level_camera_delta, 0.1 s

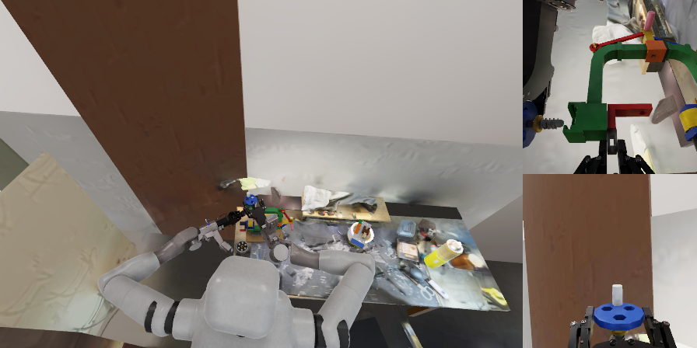R -28 875 592, -49 -28 83, 85 4 52, 58. L -68 982 590, 86 2 51, -2 100 -1, 12. Camera 1193, 2 76 65, 100 -2 0

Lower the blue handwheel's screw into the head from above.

R500502500500500500485 L500500500500500500488
